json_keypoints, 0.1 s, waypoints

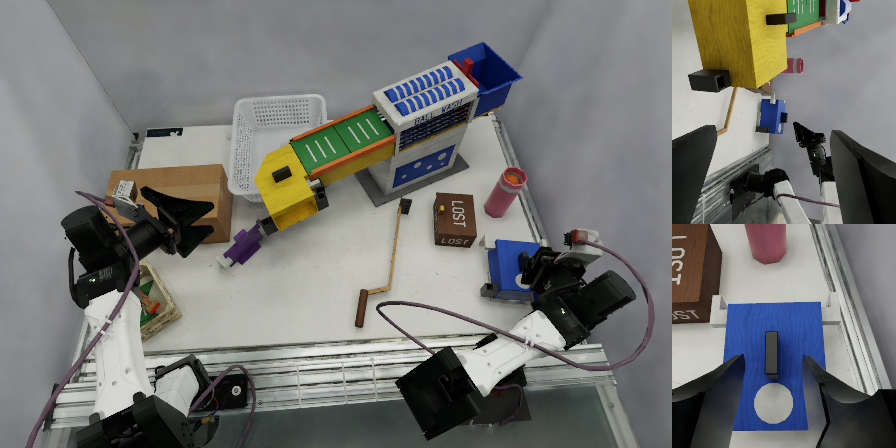R 194 -443 153, 93 -17 -34, -20 -98 -4, 42. L 276 242 281, 73 -66 -20, 2 -28 96, 82. Camera -141 10 932, 51 -3 -86, -7 -100 -1
{"right": {"points": [83.0, -422.1, 193.1, 200.2, -412.2, 154.0, 188.1, -473.2, 151.5]}, "left": {"points": [188.5, 320.2, 305.1, 276.8, 227.6, 329.9, 274.9, 255.6, 231.9]}}

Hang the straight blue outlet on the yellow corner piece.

{"right": {"points": [87.3, -421.6, 179.3, 203.7, -409.7, 138.5, 193.2, -470.5, 137.5]}, "left": {"points": [184.3, 321.5, 291.5, 280.0, 234.9, 311.5, 264.7, 256.5, 211.7]}}
